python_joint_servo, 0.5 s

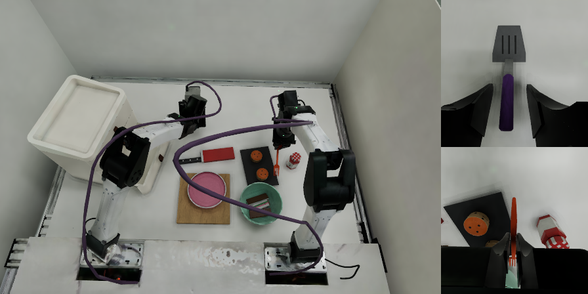R joints 6 109 82 -47 2 10, 388 -265 94, 28 -2 -96, -8 -100 0, 7. L joints -30 134 97 -8 -25 -22, 531 70 44, 77 4 -64, 6 -100 1, 48. Camera -89 -42 963, 47 0 -88, 3 -100 2
right.servo_j([0.108, 1.905, 1.440, -0.815, 0.035, 0.179])
right.gripper.move(0.007)
left.servo_j([-0.522, 2.335, 1.692, -0.134, -0.437, -0.392])
left.gripper.move(0.048)

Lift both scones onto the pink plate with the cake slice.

right.gripper.move(0.000)
left.servo_j([-0.524, 2.333, 1.685, -0.135, -0.436, -0.393])
left.gripper.move(0.049)
